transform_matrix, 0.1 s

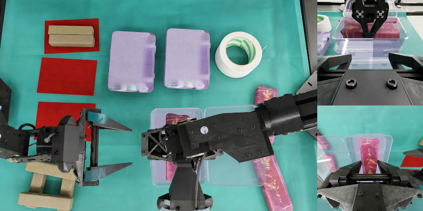R -101 -47 102, 0 0 -100, 0 100 0, 54. L -103 63 112, 1 -94 -34, -100 -2 0, 64. Camera -134 10 680, 21 -3 -98, 0 -100 3
right matrix: -1.000 -0.002 0.000 -0.101 -0.002 1.000 0.000 -0.047 0.000 0.000 -1.000 0.102; gripper: 0.054
left matrix: 0.009 -1.000 0.013 -0.103 -0.344 -0.015 -0.939 0.063 0.939 0.003 -0.344 0.112; gripper: 0.064

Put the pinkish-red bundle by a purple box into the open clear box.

right matrix: -1.000 -0.002 0.000 -0.101 -0.002 1.000 -0.001 -0.047 0.000 -0.001 -1.000 0.102; gripper: 0.065
left matrix: 0.009 -1.000 0.013 -0.104 -0.344 -0.015 -0.939 0.063 0.939 0.004 -0.344 0.112; gripper: 0.065
